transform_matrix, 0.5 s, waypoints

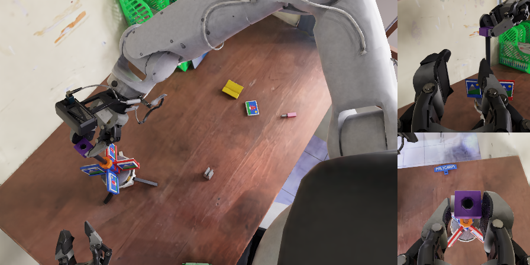R 516 -97 363, 34 82 -46, 93 -38 1, 37. L 458 59 350, 61 -74 28, -75 -65 -9, 31. Camera 229 -14 903, 12 -34 -93, -94 -34 0
right matrix: 0.169 0.926 0.339 0.516 0.433 -0.378 0.818 -0.097 0.885 0.009 -0.465 0.363; gripper: 0.037
left matrix: -0.254 -0.751 0.609 0.458 0.156 -0.654 -0.741 0.059 0.955 -0.093 0.283 0.350; gripper: 0.031

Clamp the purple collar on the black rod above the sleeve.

right matrix: 0.181 0.926 0.332 0.512 0.448 -0.378 0.810 -0.101 0.875 0.002 -0.483 0.362; gripper: 0.000
left matrix: -0.256 -0.749 0.611 0.458 0.157 -0.656 -0.738 0.059 0.954 -0.093 0.285 0.350; gripper: 0.032
